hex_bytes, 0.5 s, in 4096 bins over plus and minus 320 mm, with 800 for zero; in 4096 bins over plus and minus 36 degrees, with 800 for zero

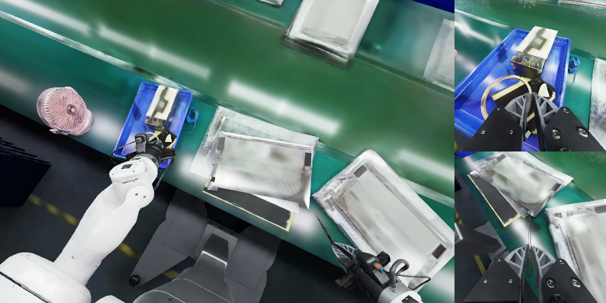R 314 627 -117, -24 85 47, 89 0 46, 4. L -246 658 211, -8 74 67, 99 0 12, 4. Camera 723, 0 96 27, 100 0 0

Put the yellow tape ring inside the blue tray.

800800800800800800FFF7DA801829800800800FFF
